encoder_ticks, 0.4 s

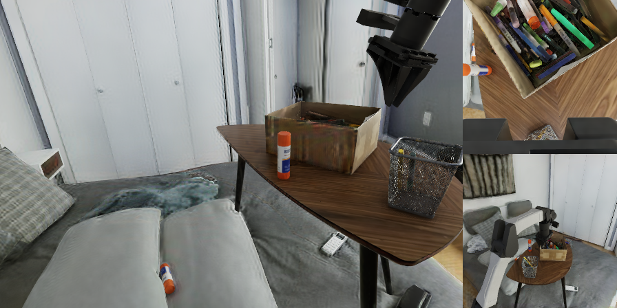R joints -3 122 125 -75 -10 2, 437 8 172, 31 16 -94, -3 -98 -18, 16. Camera 32 465 304, 88 -28 -39, -32 -94 -6
2012,3441,3472,1197,1929,2070,16

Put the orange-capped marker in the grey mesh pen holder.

2010,3436,3440,1339,1925,1837,18
